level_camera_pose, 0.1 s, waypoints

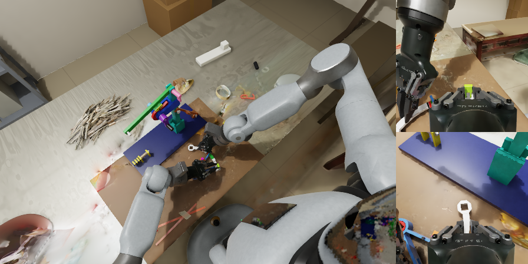R 1 936 369, -48 87 11, 20 -1 98, 14. L 85 900 267, 80 50 33, 39 0 -92, 16. Camera 960, 0 90 44, 100 0 0
R500734342452587511520499598014 L521725317580550533539500408016

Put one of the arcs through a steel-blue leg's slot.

R501734342452587511520499598000 L521725317580550534539500408000
